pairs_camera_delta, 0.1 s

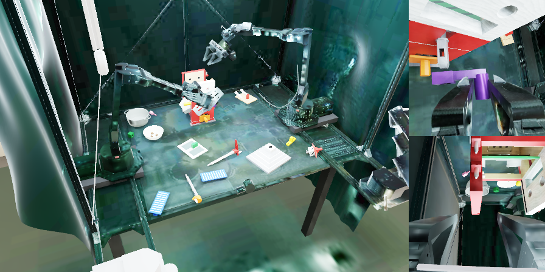R 15 -385 1542, -65 72 23, 37 57 -73, 46. L 43 -156 1456, 26 -4 97, 73 -65 -22, 17. Camera 936, 0 -78 -62

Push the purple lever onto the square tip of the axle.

R: position x=+0 y=+0 z=+0 rotation rx=-0.1 ry=+0.0 rz=+0.1 grip=-1 | L: position x=-1 y=-2 z=+2 rotation rx=+0.0 ry=+0.0 rz=-0.1 grip=-17
